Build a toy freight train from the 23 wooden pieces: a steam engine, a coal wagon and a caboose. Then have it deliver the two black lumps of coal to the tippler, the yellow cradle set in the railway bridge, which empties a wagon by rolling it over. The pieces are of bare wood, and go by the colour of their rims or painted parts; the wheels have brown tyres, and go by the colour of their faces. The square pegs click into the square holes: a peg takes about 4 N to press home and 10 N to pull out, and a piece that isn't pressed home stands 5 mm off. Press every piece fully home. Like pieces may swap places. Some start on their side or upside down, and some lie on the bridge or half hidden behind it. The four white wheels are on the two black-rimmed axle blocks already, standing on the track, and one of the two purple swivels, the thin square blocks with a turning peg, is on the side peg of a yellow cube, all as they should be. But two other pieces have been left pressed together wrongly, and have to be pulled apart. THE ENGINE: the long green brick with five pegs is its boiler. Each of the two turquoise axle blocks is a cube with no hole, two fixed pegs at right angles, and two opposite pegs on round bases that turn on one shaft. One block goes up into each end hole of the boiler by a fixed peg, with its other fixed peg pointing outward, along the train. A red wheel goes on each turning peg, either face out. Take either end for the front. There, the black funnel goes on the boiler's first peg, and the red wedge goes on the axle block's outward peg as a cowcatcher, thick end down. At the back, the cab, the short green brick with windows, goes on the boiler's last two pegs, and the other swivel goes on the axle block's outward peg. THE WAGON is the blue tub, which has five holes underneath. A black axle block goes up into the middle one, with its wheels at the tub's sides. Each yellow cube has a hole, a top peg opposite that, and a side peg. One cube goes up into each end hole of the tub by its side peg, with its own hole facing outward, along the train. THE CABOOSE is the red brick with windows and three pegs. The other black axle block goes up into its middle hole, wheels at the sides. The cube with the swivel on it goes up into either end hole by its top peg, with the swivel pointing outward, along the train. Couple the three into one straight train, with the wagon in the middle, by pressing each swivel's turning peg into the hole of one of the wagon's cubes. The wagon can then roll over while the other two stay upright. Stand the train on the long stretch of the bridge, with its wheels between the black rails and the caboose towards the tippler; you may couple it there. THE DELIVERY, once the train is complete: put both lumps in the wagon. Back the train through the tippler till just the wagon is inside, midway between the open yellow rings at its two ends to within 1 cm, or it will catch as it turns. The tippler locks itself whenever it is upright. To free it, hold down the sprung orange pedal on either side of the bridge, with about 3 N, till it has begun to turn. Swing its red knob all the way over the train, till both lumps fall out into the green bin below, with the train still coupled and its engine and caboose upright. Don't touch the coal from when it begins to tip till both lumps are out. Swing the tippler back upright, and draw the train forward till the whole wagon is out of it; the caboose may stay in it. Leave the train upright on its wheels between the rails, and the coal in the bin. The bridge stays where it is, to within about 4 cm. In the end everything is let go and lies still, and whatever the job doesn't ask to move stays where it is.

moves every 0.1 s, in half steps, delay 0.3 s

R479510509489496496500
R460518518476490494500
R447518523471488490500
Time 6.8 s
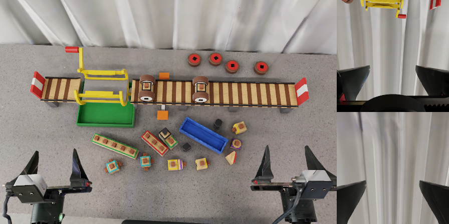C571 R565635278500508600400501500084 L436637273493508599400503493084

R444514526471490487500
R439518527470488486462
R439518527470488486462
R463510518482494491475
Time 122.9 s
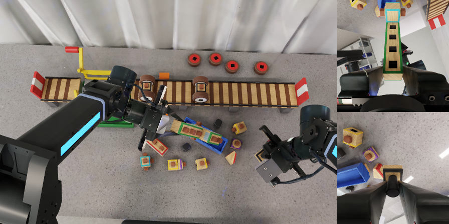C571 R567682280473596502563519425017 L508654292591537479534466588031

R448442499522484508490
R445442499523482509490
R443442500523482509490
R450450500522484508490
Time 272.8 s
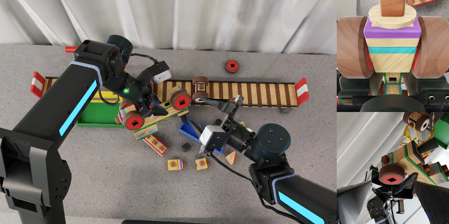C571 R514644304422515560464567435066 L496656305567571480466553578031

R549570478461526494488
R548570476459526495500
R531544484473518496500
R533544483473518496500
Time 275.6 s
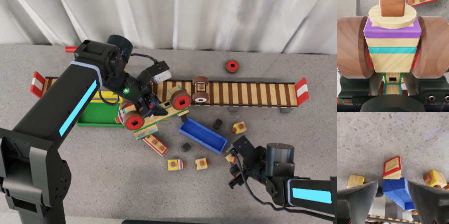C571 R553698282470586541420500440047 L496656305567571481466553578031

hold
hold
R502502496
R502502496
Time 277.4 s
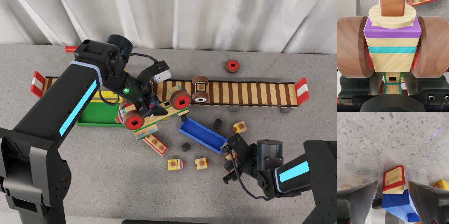C571 R551707285471587540419500441047 L496656305567571481466553578031

R497504503
hold
R499500498500500500460
R499500498500500500460
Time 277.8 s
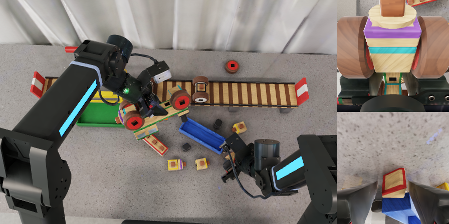C571 R551709286471587540419500441047 L496656305567571481466553578031

R499500498500500500467
R498500501500500500470
R500500500500500500470
R500500500500500500470
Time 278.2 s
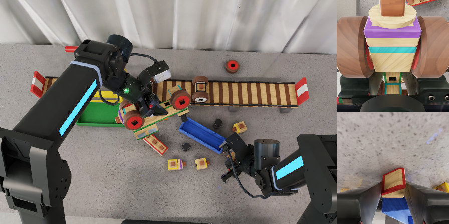C571 R551709286471587540419500441031 L496656305567571481466553578031

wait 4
R500482500
R502466499
R509458498499496498490
R516462492496492498490
R528472484494484499490
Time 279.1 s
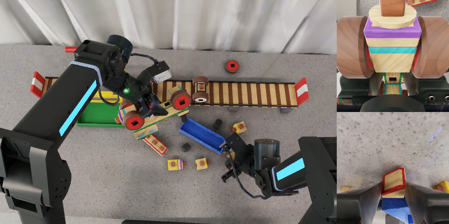C571 R550707286471587541419501441031 L496656305567571481466553578031

R532482479496478501490
R522490482497482500490
R514498486498482501490
R515500490501484502490
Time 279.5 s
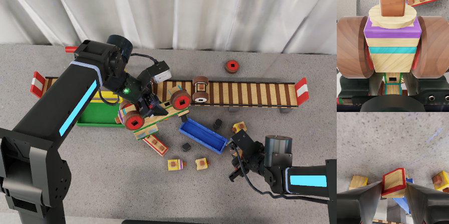C571 R555700286470587539422501438031 L496656305567571481466553578031

R514502488501484504490
R505508491500488503490
R499512493500492503490
R499514496500494503490
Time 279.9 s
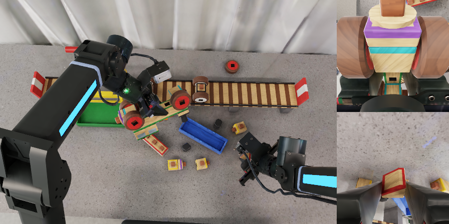C571 R559700284468588536426501432031 L496656305567571481466553578031

R499512498503496503490
R497512500503496503490
R496506501
R497500503
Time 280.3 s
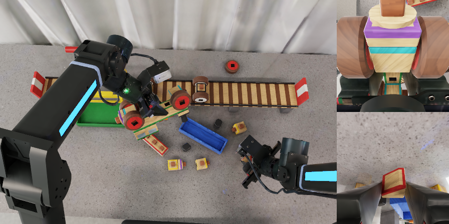C571 R560702282466588534429500429031 L496656305567571481466553578031

R497498503
hold
R496498498
R496498498
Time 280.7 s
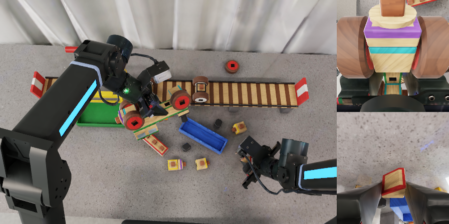C571 R561704282466588534430500429031 L496656305567571481466553578031

R496498498
hold
hold
hold
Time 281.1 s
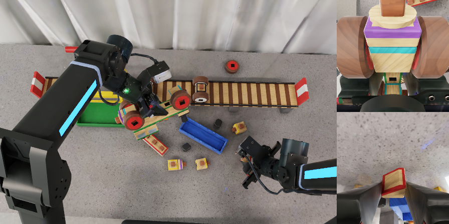C571 R560704282465587534430500428031 L496656305567571481466553578031

R500508497
R503516497501498502490
R503518497
R503510500
R501510502
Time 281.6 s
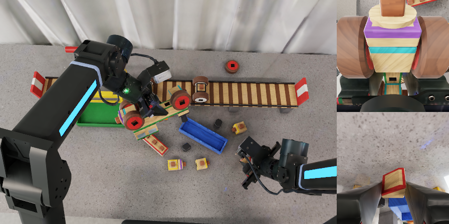C571 R560704282464587534431500428031 L496656305567571481466553578031

R501514502
R501512502
R501508504
R501508504
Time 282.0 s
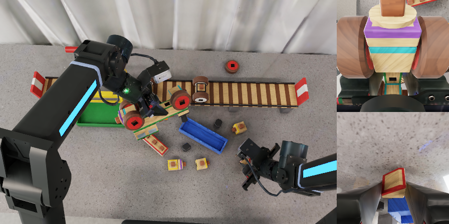C571 R560707281463587534431499427031 L496656305567571481466553578031

R501506502
hold
hold
hold
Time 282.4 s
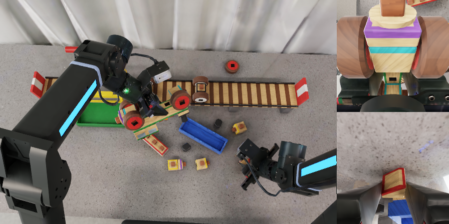C571 R560709282463587534431500427031 L496656305567571481466553578031

R500500500500500500516
R500500500500500500516
R500502500500500500514
hold
R509482492 L507488505509510498490
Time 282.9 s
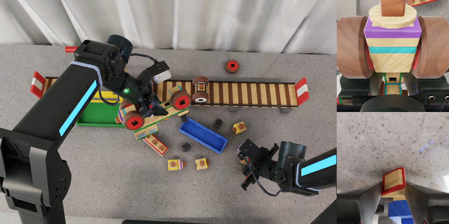C571 R560709282463587534431500427038 L496656305567571481466553578031

R517464486 L513474510516518494490
R519462479501498504500 L519466513525524492490
R514472473499496508500 L520468509526528491490
R510484474502494514500 L522474511529530491490
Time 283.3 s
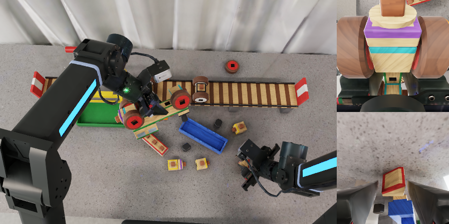C571 R561708281464587534431500427045 L496655305567571481467552579031

R506492479504492517500 L523480509531532490490
R503500485508492519500 L525490511531532490490
R500502484511494519500 L525498511531532490490
R500502487514496520500 L526502512534530490490
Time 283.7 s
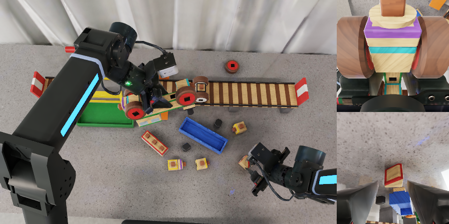C571 R565702278458583536432497427045 L500648308568571483486536592031

R502500493515496518500 L526502512534530490490
R502498496517498517500 L528500515535532489490
R501498494516498516500 L527502517535532489490
R502496496517500514500 L526502515535532489490
